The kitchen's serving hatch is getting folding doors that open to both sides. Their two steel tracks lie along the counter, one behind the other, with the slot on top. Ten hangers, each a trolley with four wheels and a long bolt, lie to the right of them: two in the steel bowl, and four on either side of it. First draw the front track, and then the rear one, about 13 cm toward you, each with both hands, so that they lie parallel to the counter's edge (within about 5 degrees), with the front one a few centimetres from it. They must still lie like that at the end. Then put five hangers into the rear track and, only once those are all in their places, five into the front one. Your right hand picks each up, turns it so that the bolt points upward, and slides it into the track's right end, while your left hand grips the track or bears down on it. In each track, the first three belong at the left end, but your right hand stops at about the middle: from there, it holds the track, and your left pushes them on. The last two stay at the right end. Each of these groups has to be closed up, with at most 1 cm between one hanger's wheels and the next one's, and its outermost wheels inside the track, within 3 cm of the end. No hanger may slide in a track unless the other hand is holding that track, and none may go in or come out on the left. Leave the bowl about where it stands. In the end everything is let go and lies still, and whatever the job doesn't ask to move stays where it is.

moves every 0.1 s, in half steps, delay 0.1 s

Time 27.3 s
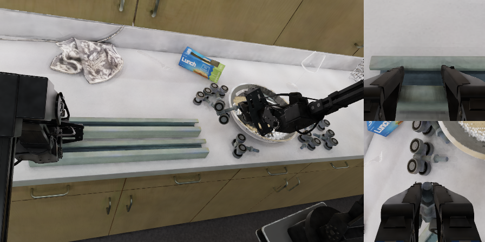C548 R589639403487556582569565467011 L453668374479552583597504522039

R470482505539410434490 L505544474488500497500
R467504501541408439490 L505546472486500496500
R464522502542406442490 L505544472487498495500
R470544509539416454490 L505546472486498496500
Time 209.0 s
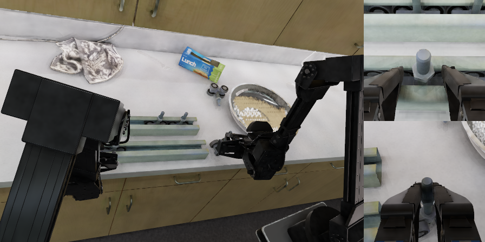C548 R584657384492545589599495511011 L478668356480553582597503522040

L500534478490498498500
L501532481490498498500
L502534479490500498500
L500532478490498498500
R491500496 L500534478490498498500
R481500494 L500534478490498498500
R470500494 L500534480490500498500
R466502494499498502490 L500532478490500498500
R468500498 L501532481490498498500
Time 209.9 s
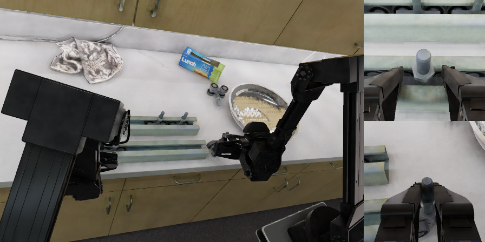C548 R581657382492545589599495512011 L478668356480553582597503522040

R471500496 L502534479490498498500
R480500507 L500534478490498498500
R483500515500502500490 L500534478490500498500
R483500519500504500490 L500534478490500498500
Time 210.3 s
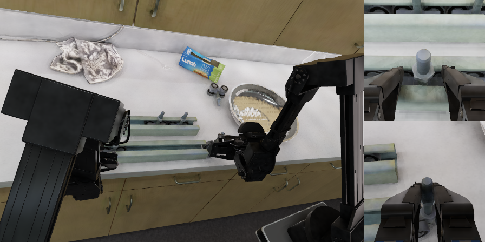C548 R577658382492546589599495511011 L478668356479553582597503522040

R483500519 L502532479490500498500
R479500509502512501490 L500534478490498498500
R478500501502520501490 L500534478490500498500
R468498498504526502490 L500534478490500498500
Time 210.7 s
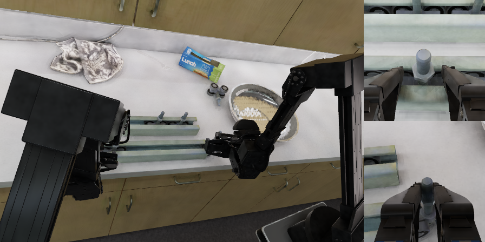C548 R576659383497546589600494506011 L478668356480553582597503522040

R464500493502530501490 L503534477490500498500
R460498496501526503490 L500534478490498498500
R462498497501522503490 L503534477490500498500
R467500497501512503490 L499534478490498498500
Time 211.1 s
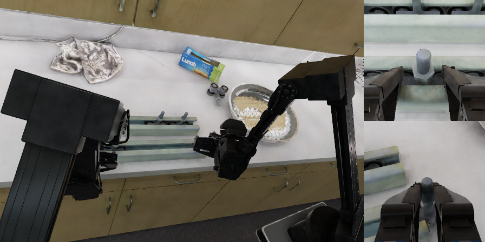C548 R571659382511545588599494490011 L478668357480553583597503522040

R468498498 L501534477490498498500
R473498497501492503490 L503534477490500498500
R477498497499482502490 L501534477490498498500
R479498489500488500490 L500534478490498498500
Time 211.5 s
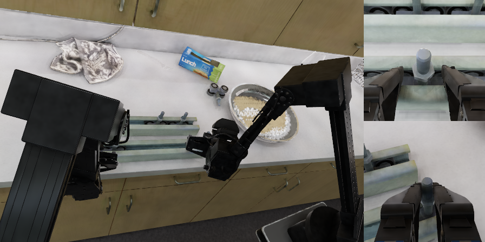C548 R566659381511545588599495490011 L478668357480552583597503522040

R477496484500500500490 L502534479490498498500
R478496480500508500490 L500534478490500498500
R473498482499510502490 L500534478490498498500
R479500489 L502534479490500498500
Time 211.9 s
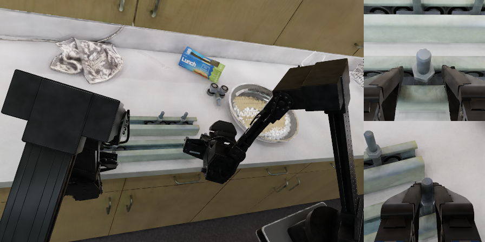C548 R563659378512545589599495490011 L478668357480552583597503522040

R486500492 L503534477488500497500
R493500497 L503534477488500497500
R495500496 L502534479490500498500
R494500498 L500534478490500498500
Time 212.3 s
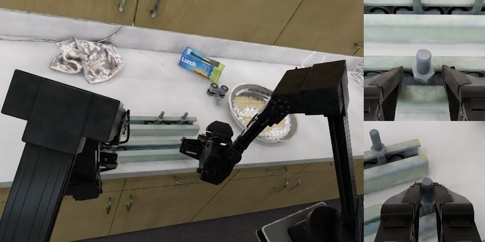C548 R562659377513545588599495488011 L478668357480552583597503522040

R495500496 L502534479490500498500
R494500498 L501534477489500500500
R496498498 L500534478489500500500
R496498500 L501536477487500499500
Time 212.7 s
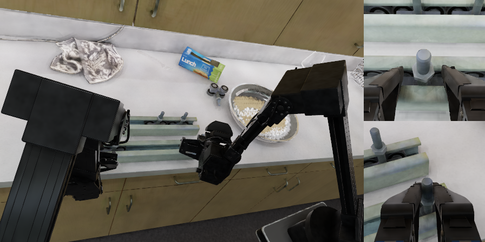C548 R561659377513545588599495488011 L478668357480552583597503522040

R496498498 L503534477489500500500
R496498500 L503534477490500498500
L503534477490500498500
L500534478490500498500
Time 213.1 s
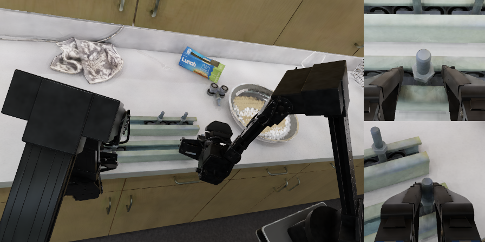C548 R561659377513546588599495488011 L478668357479552583597503522040

L502534479490500498500
L502534479490500498500
R493498501 L503534477489500500500
R485496500 L502534479490500498500
R465498496501500503490 L502534479490500498500
R448498495500500504490 L501536477487500499500
R431498493 L500534478490500498500
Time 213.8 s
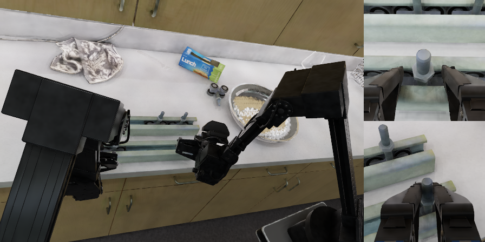C548 R557659376513546588599496488011 L478668356479552583597503522040

R424498490 L502534479490500498500
R426498490 L503534477490500498500
R433502489 L500534478489500500500
R444502494503502499490 L500534478490500498500
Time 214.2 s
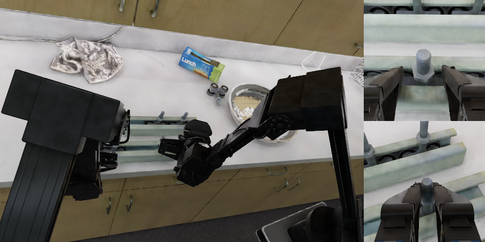C548 R544659373512547588599496488011 L478668356479552583597503523040

R456504497 L503534477490500498500
R471504501503500497490 L501536477487500499500
R485504505 L500534478490500498500
R499502508 L503534477489500500500
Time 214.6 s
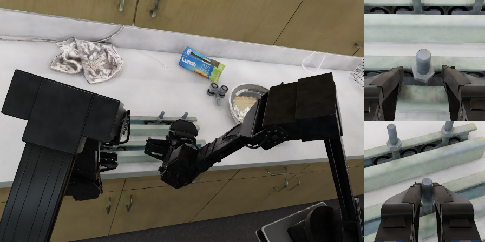C548 R536659371511547588599497489011 L478668356479552583597503522040

R503502508 L502532479490500498500
R505504509502502496523 L502532479490500498500
R505504509502502496523 L501536477487500499500
R505504509502502496519 L500534478490500498500
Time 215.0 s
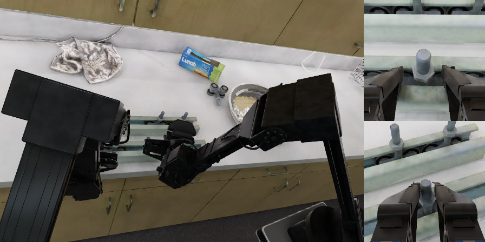C548 R536658371512546588599496489022 L478668356479552583597503522040

R506506507 L502534479490500498500
R507506505 L502532479489500500500
R506506502 L503534477490500498500
R504504502 L502534479490500498500
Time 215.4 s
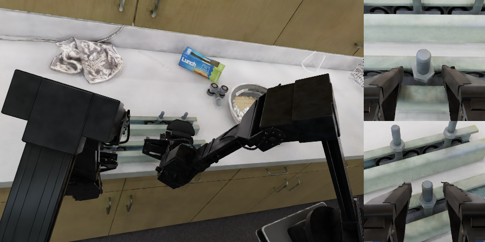C548 R536658371512545588599495489033 L478668356479552583597503522040

R503502499 L500534478490500498500
R502498496 L500534478490500498500
R500494478 L502534479490500498500
R496486464 L502534479490500498500
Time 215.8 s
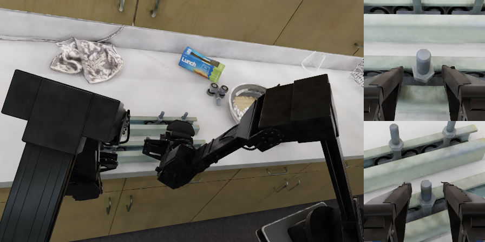C548 R536659371513545588599495488033 L478668356479552583597503522040

R494460463501504507500 L502534479489500500500
R498436469503508514500 L502534479490500498500
R523414507504530536500 L503534477490500498500
R545404538506548552500 L500534478490500498500
